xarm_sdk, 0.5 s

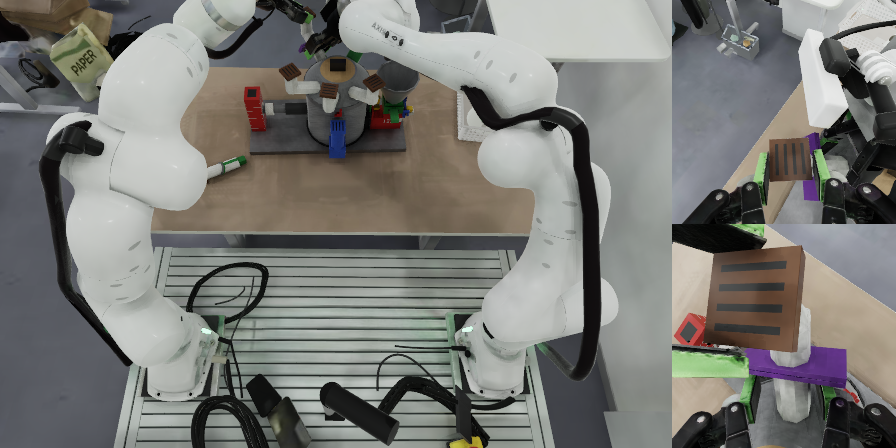R 683 61 223, 21 52 -83, 68 -69 -26, 48. L 720 94 308, 41 -59 -70, -82 -58 1, 38. Camera -192 25 1009, 43 -2 -91, 0 -100 2
right.set_servo_cartesian([682.9, 60.7, 222.5, -162.8, -29.7, 35.9])
right.set_gripper_position(501)
left.set_servo_cartesian([720.3, 93.8, 308.2, 179.3, -45.5, -54.3])
left.set_gripper_position(396)

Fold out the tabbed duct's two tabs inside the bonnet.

right.set_servo_cartesian([684.5, 57.9, 226.0, -162.9, -29.7, 35.9])
right.set_gripper_position(355)
left.set_servo_cartesian([720.3, 93.8, 308.2, 179.4, -45.6, -54.3])
left.set_gripper_position(0)
